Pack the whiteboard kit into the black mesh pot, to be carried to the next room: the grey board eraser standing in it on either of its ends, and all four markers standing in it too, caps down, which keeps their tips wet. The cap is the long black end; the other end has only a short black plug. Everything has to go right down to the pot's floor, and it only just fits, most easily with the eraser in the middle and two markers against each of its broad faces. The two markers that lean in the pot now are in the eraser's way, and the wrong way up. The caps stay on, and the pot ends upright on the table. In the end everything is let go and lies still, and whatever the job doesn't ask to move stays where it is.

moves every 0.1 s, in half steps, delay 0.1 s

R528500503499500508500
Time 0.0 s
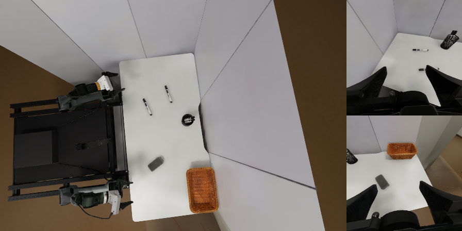C581 R437770179583556501503499400100 L418772347575554538542506409100

R553500508499498518500
R599500514499498526500
R630494520499496528500
R655492531502496523500
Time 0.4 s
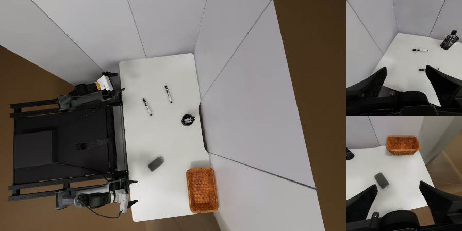C581 R446772181574567502504499400100 L418772347575554538542506409100

R668494537505496519500
R667498552508496514500
R663500563508498510500
R651500583509498508493
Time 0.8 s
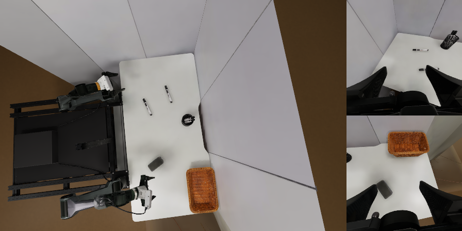C581 R471773187563578505506502400100 L418772347575554538542506409100

R641502597509498506493
R621502616505498505488
R608504630503498505491
R587506642500500502488
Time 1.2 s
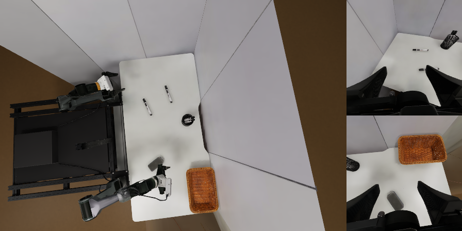C581 R493775205557582510507507400088 L418772347575554538542506409100

R572510648496502501492
R555512651493504497488
R547512651491506492491
R538512654490506486488
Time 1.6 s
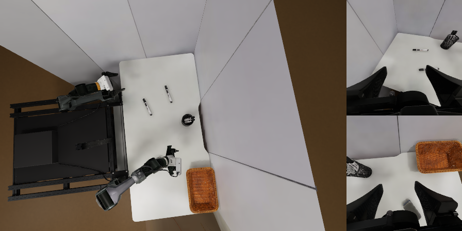C581 R505777231556582509508505400073 L418772347575554538542506409100

R535512653491506482492
R530512654495508475491
R530512654495508471494
R531514648496508465500
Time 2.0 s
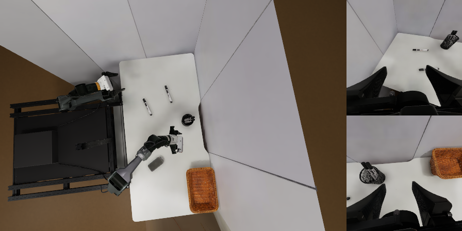C581 R510781259564577504506500400060 L418772347575554538542506409100

R534516643499506461500
R539516617499506461500
R543514598501506464500
R538506560499504473500
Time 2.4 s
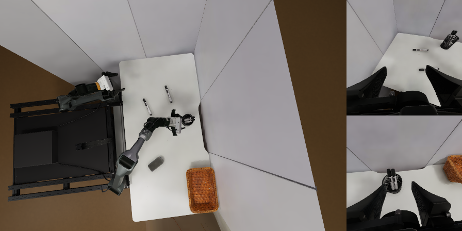C581 R515787284578563504506500400058 L418772347575554538542506409100

R531500532498504479500
R521494510498504487500
R514488499498504491500
R510488492499504496500
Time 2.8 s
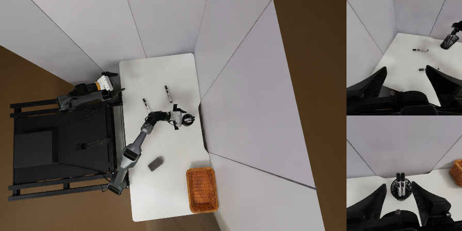C581 R518790291583556504505499400058 L418772347575554538542506409100

R508488491
R508490491
R508490491
R507492493
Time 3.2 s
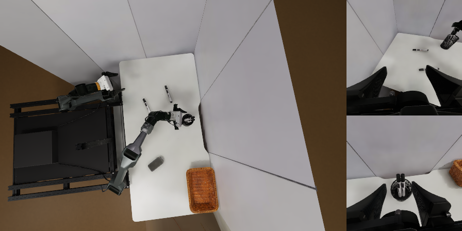C581 R518789291583555503505499400058 L418772347575554538542506409100

R505496497
hold
hold
hold
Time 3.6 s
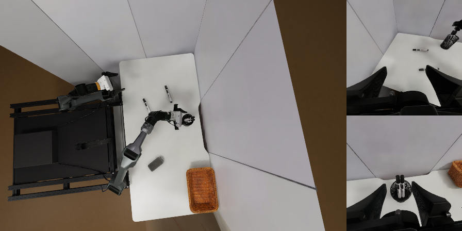C581 R519789291584554503504499400058 L418772347575554538542506409100

hold
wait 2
R506508499500498498500
R515516497500496500500
R529534495502492500500
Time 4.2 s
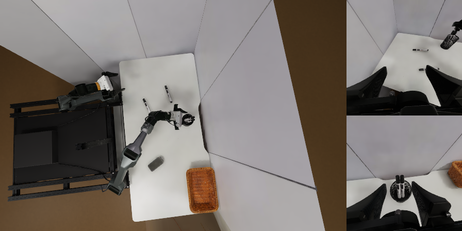C581 R519789290584554502504498400058 L418772347575554538542506409100

R542548496504488501500
R547556497506486501500
R549556499504488503500
R542548504504490503500
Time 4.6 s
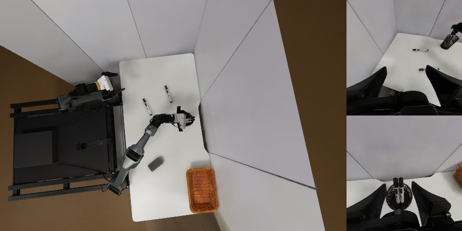C581 R526795289584554507508500400058 L418772347575554538542506409100

R535536507502492500500
R524520511502494500500
R516510511
R510504510
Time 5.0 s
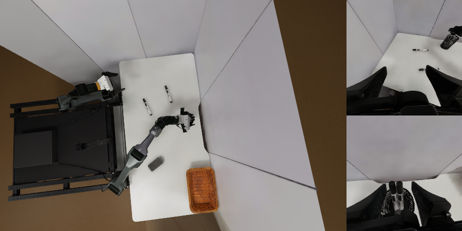C581 R531801288584554509510500401058 L418772347575554538542506409100

R507504507
R505504505 L528508505499502514500
R503504505 L553516510497506526500
R501502504 L596534518497514546500
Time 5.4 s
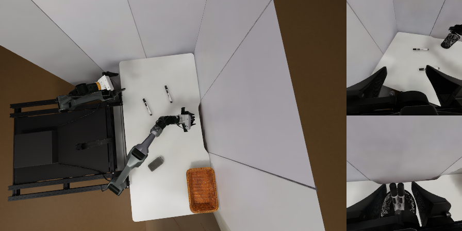C581 R532802289584554509511500401058 L420773348572558538541508409100

R501502504 L628548522499520559500
R501502504502498502460 L649560520504534566500
R501500504502498500460 L659562518508546565500
R500500502502498500460 L659566499507562560484
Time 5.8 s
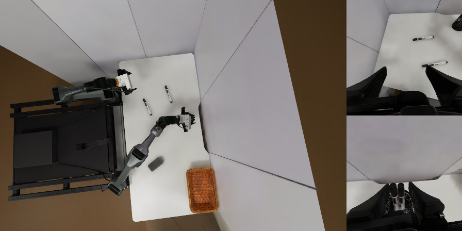C581 R533802289583554510511501401038 L439783351550581530525520405100

R500500502502500500469 L655570486508572556484
R500482502500494500469 L645572464507582550476
R498464502500490500469 L638574448505590548483
R497428506500478500490 L627570432504594543476
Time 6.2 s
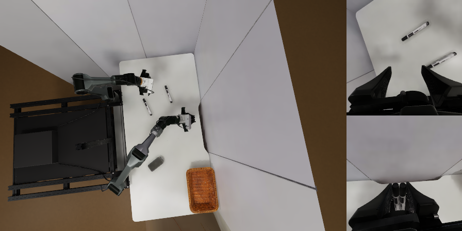C581 R533802290583555512513501401031 L463796348529594518477525406073

R496390509500470498490 L618572422502594543483
R492362509502464498490 L607574416500594543479
R488352508502462498490 L602576413501592541486
R468386488504474513490 L589568425502582535493
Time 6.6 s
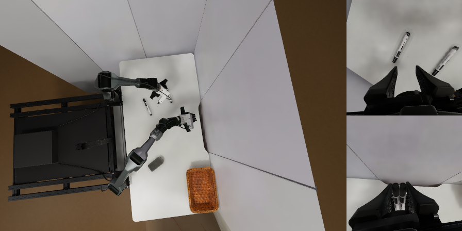C581 R532787290579556524528502404031 L483809337513599509428515432044

R449420470505486527490 L577562435502572531500
R424482441507506550490 L551546457501550525500
R408538418504520568490 L532532471501532518500
R405590407502528576490 L511516484500516510500
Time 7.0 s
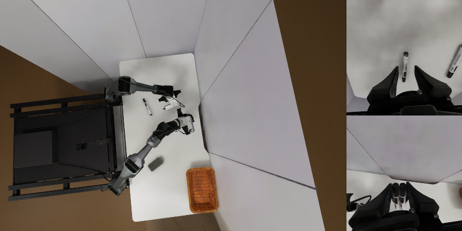C581 R524775285567567531533511406031 L496819328501600507407504464040

R410618406504534578490 L500508488499508506500
R416626407504538574490 L496504489499504504500
R417624409505540572490 L496504491
R411616410505540570490 L496504491
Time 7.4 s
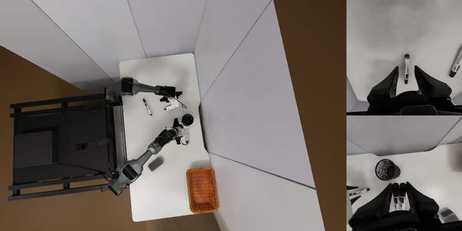C581 R510793270538590521508520402031 L497820327500600508406502467040

R405608411505542570490 L496504491
R404600417506540568490 L496502491
R405594421504540566490 L497502493
R422582439504532554490 L498500498
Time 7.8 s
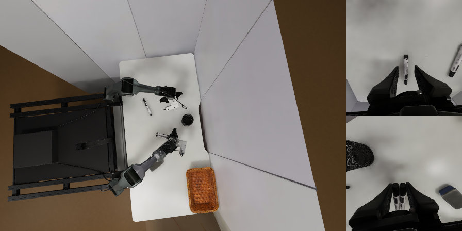C581 R497811255507598518477519404031 L496820326498600508405501468040

R437572454502526541490
R460564474501516527490
R474560487499508516490
R487544495500502508490
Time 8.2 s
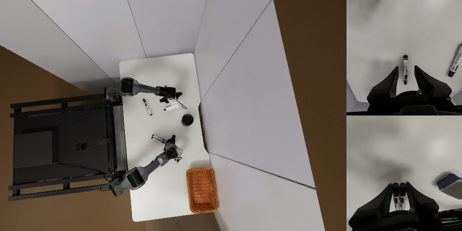C581 R489821248489598519460513409031 L496820326498600508405501468040

R490530498
R492520499
R490516500
R490512498
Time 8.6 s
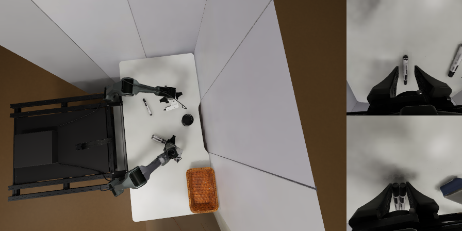C581 R489826247488597520460513409031 L496820326498600507405501468040

R490510498
R488506498
R488506498
R488506498
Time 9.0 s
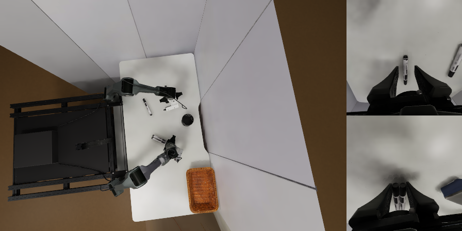C581 R489826247488597520460513409031 L496820326498600507405501468040

R492504499
R494504499
hold
hold
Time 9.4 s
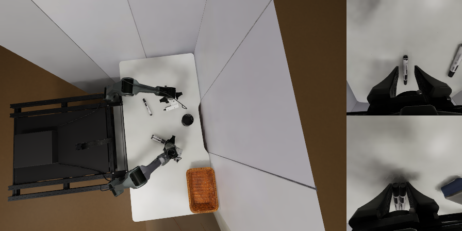C581 R488827247487597520459513409031 L496820326498600507405501468040

hold
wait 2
R500500500500500500514 L500512500
R500500502500500500512 L502524498
R500500500500500500509 L502542500
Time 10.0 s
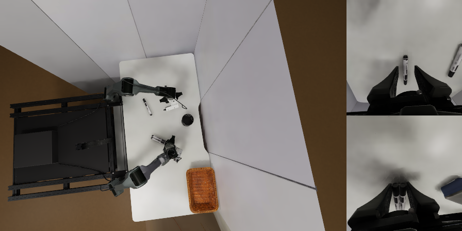C581 R488827247487597519459513409037 L496820326498600507405500468040

L500556500
R500486500 L500560500
R500470500 L498556500
R496456491498490498500 L498540498
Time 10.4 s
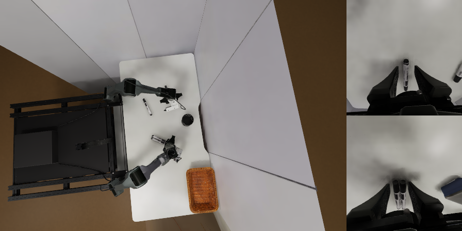C581 R488827247486597520459513409042 L496828326497600507405500468040

R493442480497478495500 L498526498
R486444457493454493500 L498518498
R477454437489434492500 L498516498
R469464417485416491508 L496514497
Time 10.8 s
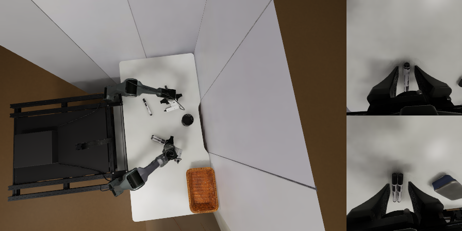C581 R486820244486598517473513405042 L496831326498600507405500468040

R465470406483408493508 L496510497
R465476406483406493523 L496508497
R467480406485408495519 L496508497
R470488419486420497523 L496508499
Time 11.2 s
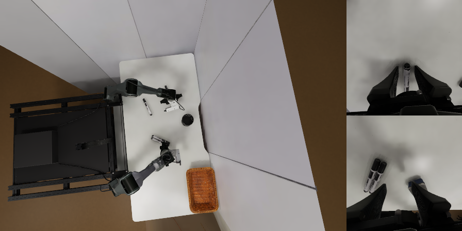C581 R480816230484599503522507403062 L496832326498600507405500469040

R475492428488430498515 L496506499
R481494448490452498508 L498504500500498502460
R490494466494468499500 L500502500500498502460
R501492482496484497500 L500500500500498500475
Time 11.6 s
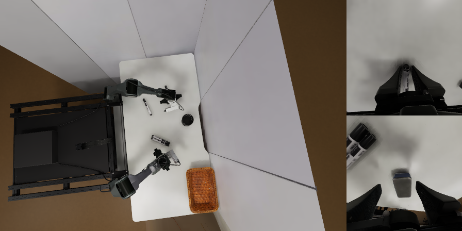C581 R474816219484598493555503416081 L496833326497600507405500469020

R506492491499492496500 L504498501500498498485
R505492495499496496500 L502482498500498498485
R505492495 L500466498500498498485
R505492495 L495440485497488485490
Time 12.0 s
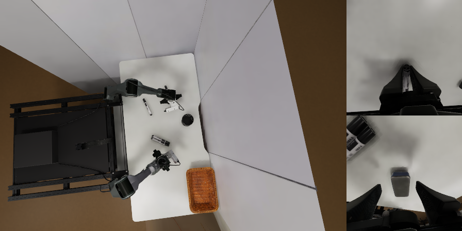C581 R474816218484598491558502419081 L496833326497600507405499468016

R505492495 L493414472495478471490
R505494497 L484402452489460451490
R502498498 L481404437482448436490
L476406432469442427490
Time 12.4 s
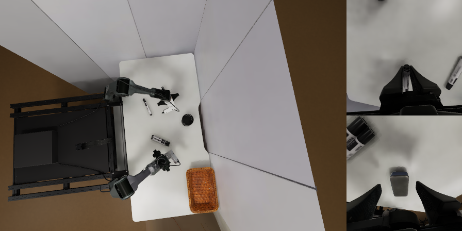C581 R475815217486599491559501419081 L493821321512599505412513454016

L476406432459444423490
L477404439447448425490
L478400441438454427490
L479400449431462432490
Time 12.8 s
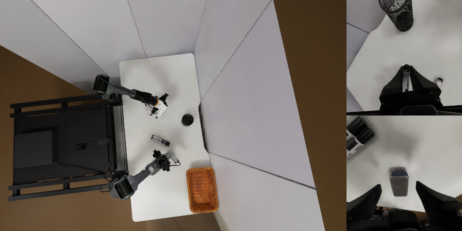C581 R475815217486599491559501419081 L488807310549587494441529425016

L478400453426466437490
L482410466433476447490
L483418472439482454490
L488438477457492468490
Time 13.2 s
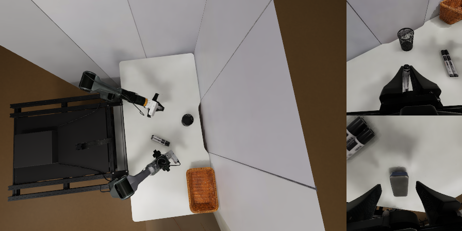C581 R475815217486599491559501419081 L485793304576562480465512407016

L493452484472496474490
L500466492485498485490
L501476496492500490490
L502480498495500493490
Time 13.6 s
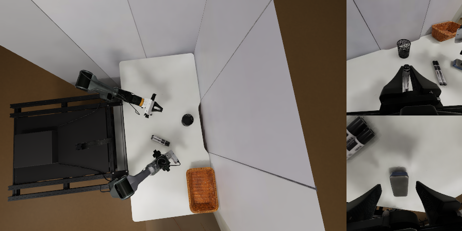C581 R475815217486599491559501419081 L483788302582551474469502405016

L502482498497500493490
L502482498500502492490
L502482498500502492490
L502486500
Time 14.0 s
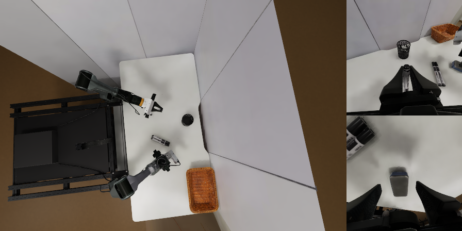C581 R475815217486599491559501419081 L483787301583549473469501405016

L500492500
hold
hold
hold
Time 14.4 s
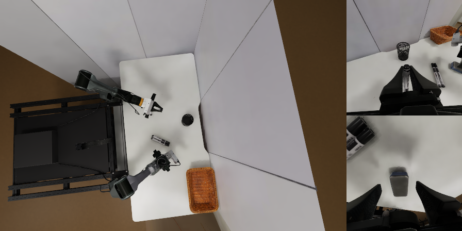C581 R475815217486599491559501419081 L483786301584547473468501405016

hold
R500512500 L521490494497500493490
R500524500 L543480488494502487490
R500540500 L582458477490506476490
R500554498 L614440466486508467490
R500556498 L636424460485514463490
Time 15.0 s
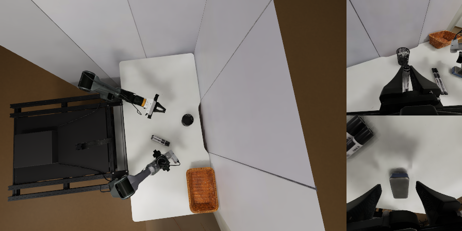C581 R475818217487599491559501419081 L491782299587539470467501406016

R500552498 L646418458483518462490
R501538496 L646428460486522467490
R499528496 L643440462487524469490
R499522496 L620470469490522478490
